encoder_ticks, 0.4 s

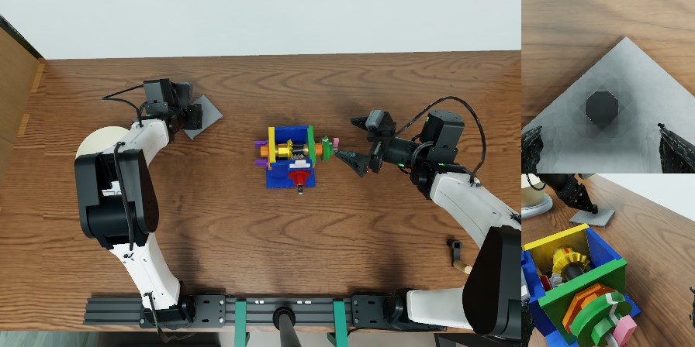R joints -6 94 47 9 -63 -34, 380 -143 173, 46 85 -28, 88 -48 -2, 92. L joints 5 122 79 -8 8 7, 531 275 50, 63 -8 -77, -9 -100 3, 62. Camera 68 33 799, 34 4 -94, 0 -100 -4
1985,3116,2578,2147,1328,1656,92,2101,3437,2945,1962,2145,2131,62

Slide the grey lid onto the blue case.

1985,3116,2578,2147,1328,1656,92,2093,3490,2986,1980,2128,2127,62
